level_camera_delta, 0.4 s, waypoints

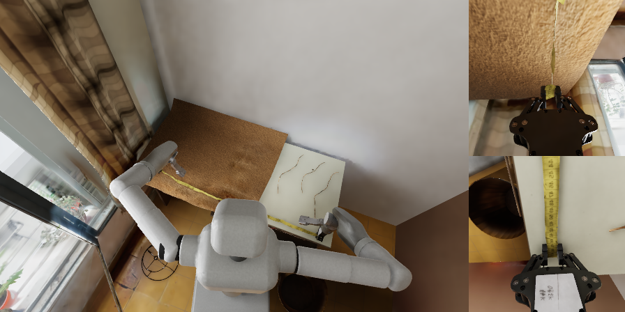R 486 1363 342, 0 100 1, 37 0 93, 15. L -393 1286 691, -37 92 13, -36 -1 -93, 15. Camera 1366, 2 85 52, 100 -3 0

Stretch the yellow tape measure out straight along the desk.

R509500497499499500495 L487513505499500499496
